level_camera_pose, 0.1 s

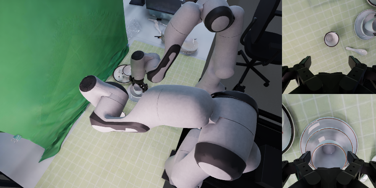R -17 987 637, 0 100 0, 78 0 -63, 85. L -150 806 372, 12 99 12, 70 -17 70, 85. Camera 1061, 0 86 51, 100 0 0
R496747409500600500578500437085 L462702343512599512570483570085

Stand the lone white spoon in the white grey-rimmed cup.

R496744409500600500578500437085 L461697336510599509570486570085
